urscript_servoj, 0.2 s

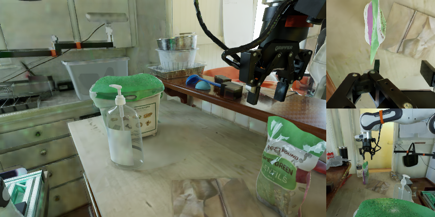R joints -12 22 -14 -78 9 97 -109, 612 -250 262, -2 7 -100, -99 14 3, 65. Camera 271 -499 386, 38 86 -35, 91 -42 -3
servoj([-0.2144, 0.3893, -0.2489, -1.3673, 0.1521, 1.6937, -1.9072])
rq_move(67)

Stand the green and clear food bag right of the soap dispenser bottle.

servoj([-0.2209, 0.5330, -0.2604, -1.1543, 0.1180, 1.6328, -1.8747])
